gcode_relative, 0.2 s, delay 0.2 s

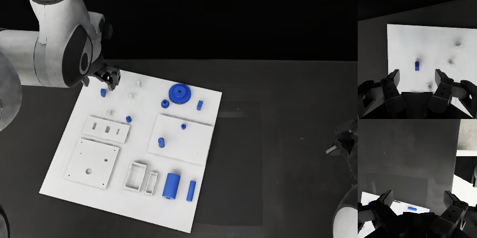R 336 -252 316, 3 0 -100, -100 0 -3, 85. L 646 201 73, 1 -2 -100, -20 -98 1, 60. Camera 236 -2 822, 38 -1 -93, -1 -100 0

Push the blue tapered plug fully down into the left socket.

T2 G91 G1 X0.0 Y0.0 Z0.0 A0.0 B0.0 C0.0 S60.0
